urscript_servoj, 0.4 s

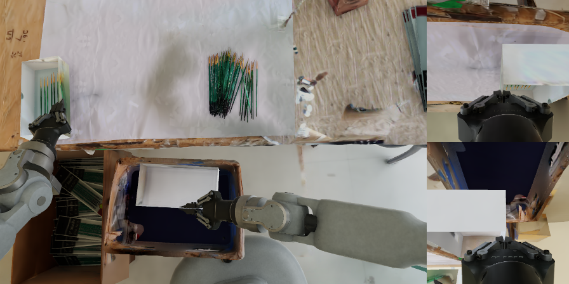R joints -35 45 -56 102 -146 9 7, 327 61 -11, 22 79 -57, -96 27 0, 2. L joints 6 -31 70 -88 89 3 27, 658 297 70, 82 -9 -57, 12 99 1, 2. Camera 300 -71 858, 20 2 -98, -23 -97 -6
servoj([-0.6071, 0.7863, -0.9710, 1.7774, -2.5525, 0.1566, 0.1294]) # right
rq_move(250) # right
servoj([0.1043, -0.5447, 1.2208, -1.5406, 1.5560, 0.0587, 0.4699]) # left
rq_move(249) # left

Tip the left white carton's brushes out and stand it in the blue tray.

servoj([-0.6488, 0.9005, -0.9995, 1.4983, -2.6093, -0.0010, 0.1802]) # right
rq_move(255) # right
rq_move(254) # left
